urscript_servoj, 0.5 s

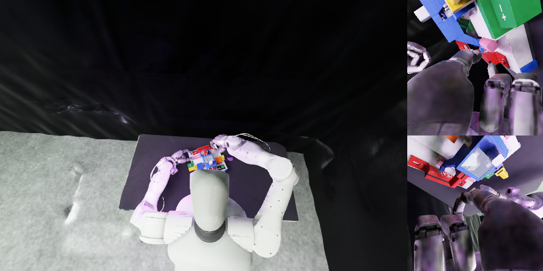R joints 116 -23 -42 81 -66 -2 1, 526 -12 195, -6 28 -96, -92 -38 -6, 0, tips -32 -91 190, -30 -95 189, -18 -75 99, 1 -78 91, 19 -87 80. L joints 21 -29 73 82 -94 20 -8, 513 143 79, 15 -87 -47, 89 33 -32, 21, tips -42 81 195, -40 109 196, -17 75 101, 3 76 93, 21 82 84. Camera -86 36 1324, 53 2 -85, 8 -100 2
servoj([2.0286, -0.4078, -0.7317, 1.4212, -1.1554, -0.0295, 0.0251]) # right
rq_move(255) # right
set_thumb([-0.032, -0.091, 0.190]) # right
set_index([-0.030, -0.095, 0.189]) # right
set_middle([-0.018, -0.075, 0.099]) # right
set_ring([0.001, -0.078, 0.091]) # right
set_little([0.019, -0.087, 0.080]) # right
servoj([0.3741, -0.5147, 1.2679, 1.4237, -1.6462, 0.3511, -0.1433]) # left
rq_move(200) # left
set_thumb([-0.042, 0.081, 0.195]) # left
set_index([-0.040, 0.109, 0.196]) # left
set_middle([-0.017, 0.075, 0.101]) # left
set_ring([0.003, 0.076, 0.093]) # left
set_little([0.021, 0.082, 0.084]) # left

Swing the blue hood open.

servoj([1.9991, -0.3265, -0.7517, 1.3046, -1.2054, -0.0239, 0.0416]) # right
rq_move(195) # left
set_index([-0.040, 0.109, 0.195]) # left
